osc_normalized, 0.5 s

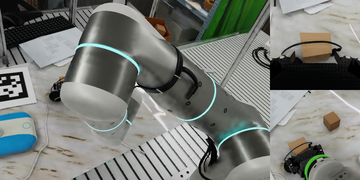R 651 134 46, 69 -17 -71, -23 -97 0, 80. Camera -33 464 831, 49 -52 -70, -54 -81 23

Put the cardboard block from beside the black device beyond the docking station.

[0.042, -0.016, -0.030, 0.000, 0.000, 0.000, -0.71]
